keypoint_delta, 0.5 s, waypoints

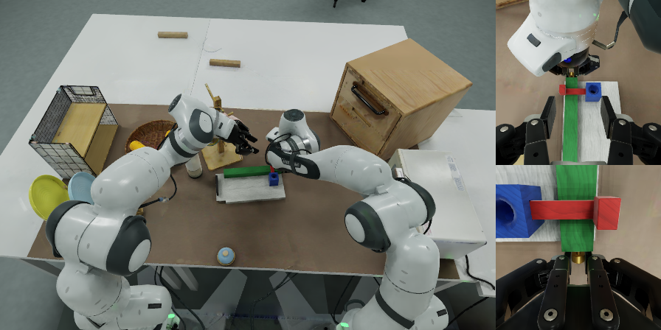R 148 1099 707, -1 100 1, -9 -1 100, 16. L 20 893 677, 71 70 6, 9 -1 -100, 50. Camera 1126, -1 83 55, 100 1 0

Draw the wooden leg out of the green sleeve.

R518500503499500516502500483 L500500499499501506500500497
